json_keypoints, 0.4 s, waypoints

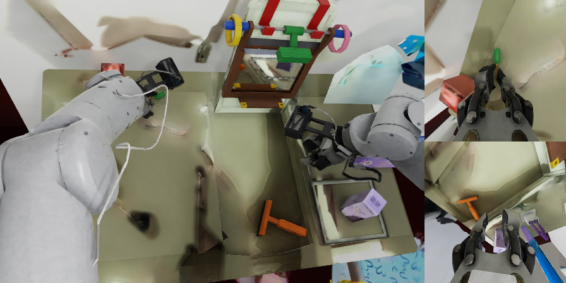R 401 -241 147, 12 17 -98, 82 -57 0, 30. L 600 108 21, 45 -34 -83, -83 -49 -25, 3. Camera 157 193 866, 35 -26 -90, -10 -97 24
{"right": {"points": [386.6, -261.3, 264.7, 380.7, -226.3, 147.4, 421.7, -254.9, 147.4]}, "left": {"points": [546.0, 148.9, 120.0, 590.3, 102.2, 18.1, 609.6, 113.5, 23.9]}}

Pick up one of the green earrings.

{"right": {"points": [386.6, -261.1, 264.7, 380.6, -226.0, 147.4, 421.8, -254.8, 147.4]}, "left": {"points": [510.0, 142.2, 148.8, 543.6, 88.6, 46.4, 561.6, 96.3, 50.2]}}
